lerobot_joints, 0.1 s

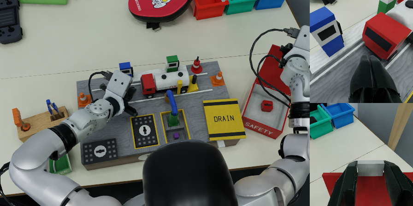R joints -41 -59 2 26 67 45 -30, 406 -410 194, 76 -49 -44, -54 -84 0, 30. L joints -75 63 -92 -6 -89 7 6, 376 57 126, 66 -56 -50, -64 -77 0, 0. Camera -55 55 849, 46 -7 -88, -14 -99 0
{"right_j1.pos": -41.5, "right_j2.pos": -59.4, "right_j3.pos": 2.3, "right_j4.pos": 26.3, "right_j5.pos": 66.6, "right_j6.pos": 45.0, "right_j7.pos": -29.7, "right_grip.pos": 37, "left_j1.pos": -74.6, "left_j2.pos": 63.2, "left_j3.pos": -91.6, "left_j4.pos": -5.9, "left_j5.pos": -89.2, "left_j6.pos": 7.2, "left_j7.pos": 5.8, "left_grip.pos": 0}

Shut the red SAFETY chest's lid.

{"right_j1.pos": -37.2, "right_j2.pos": -60.0, "right_j3.pos": -1.5, "right_j4.pos": 19.3, "right_j5.pos": 70.3, "right_j6.pos": 47.3, "right_j7.pos": -34.6, "right_grip.pos": 34, "left_j1.pos": -74.6, "left_j2.pos": 63.2, "left_j3.pos": -91.6, "left_j4.pos": -5.9, "left_j5.pos": -89.2, "left_j6.pos": 7.2, "left_j7.pos": 5.8, "left_grip.pos": 0}
